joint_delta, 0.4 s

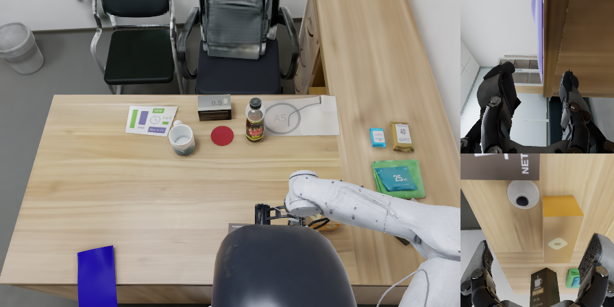R joints 17 -55 -25 -102 -7 -21 70, 384 -139 149, 0 -1 -100, 100 -1 0, 109. L joints 116 -92 -135 -52 132 57 70, 97 483 4, 98 22 4, 3 3 -100, 50. Camera 67 32 1214, 46 2 -89, 1 -100 -2

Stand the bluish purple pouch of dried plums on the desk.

R500500500500500500500501 L442514492498579469445499
